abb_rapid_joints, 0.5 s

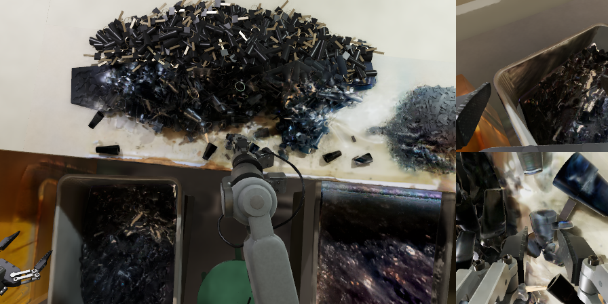R joints 20 91 -27 20 150 11 58, 851 -50 19, 53 16 -84, -84 -7 -54, 31. L joints 12 2 40 -94 -77 12 22, 538 454 4, 72 -32 -62, -40 -92 0, 96. Camera 684 -36 947, 14 0 -99, 9 -100 1
T_ROB_R: MoveAbsJ [20.2,90.7,-27.1,19.8,149.7,10.7,57.7], vmax, fine, tool0;
T_ROB_R: g_MoveTo 31.2;
T_ROB_L: MoveAbsJ [12.4,1.9,40.2,-93.9,-76.8,12.0,21.7], vmax, fine, tool0;
T_ROB_L: g_MoveTo 96.4;

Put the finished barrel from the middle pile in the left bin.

T_ROB_R: MoveAbsJ [20.6,91.3,-27.4,18.5,150.0,9.9,57.9], vmax, fine, tool0;
T_ROB_R: g_MoveTo 0.0;
T_ROB_L: g_MoveTo 97.0;
